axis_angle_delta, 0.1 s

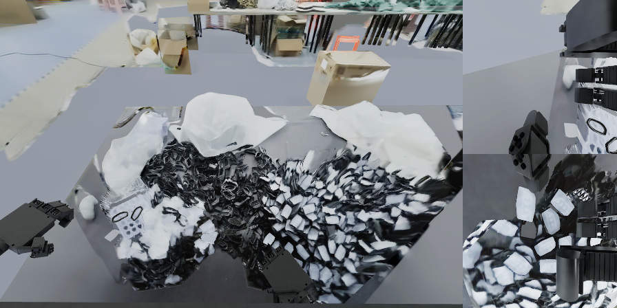R 285 -150 58, 12 -17 -98, -99 -4 -12, 58, tips -59 -58 142, -74 -125 141, -50 -142 139, -6 -90 64. L 379 571 151, -2 17 -98, 99 11 0, 58, tips -57 78 132, -67 141 127, -45 168 130, -11 105 32. Base. Camera 56 -1 831, 71 0 -70, 0 -100 0

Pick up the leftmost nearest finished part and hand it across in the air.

right position: 0.2 0.0 -0.1; rotation: -0.62 0.03 0.78 0.2; gripper: 6.0; thumb: 0.0 -0.1 0.0; index: 0.0 0.0 0.0; middle: 0.0 0.1 0.0; ring: 0.0 0.0 0.0
left position: 0.0 0.0 0.0; rotation: -0.64 -0.65 -0.40 0.1; gripper: 6.0; thumb: 0.0 0.0 0.0; index: 0.0 -0.1 0.0; middle: 0.0 0.0 0.0
base: 0.0 0.0 0.0
